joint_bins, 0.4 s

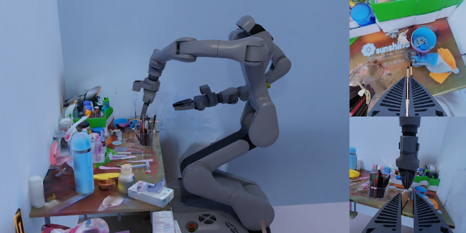R joints -142 -1 3 -131 -8 25 4, 320 -207 143, 98 11 -13, 14 -98 17, 29. L joints -24 -8 113 -65 -166 23 58, 512 -188 89, 26 -10 -96, -24 -97 3, 4. Camera 556 1842 838, -10 -93 -34, -99 11 0

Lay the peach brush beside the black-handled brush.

128 128 128 128 128 128 128 63 151 114 124 159 143 136 133 0
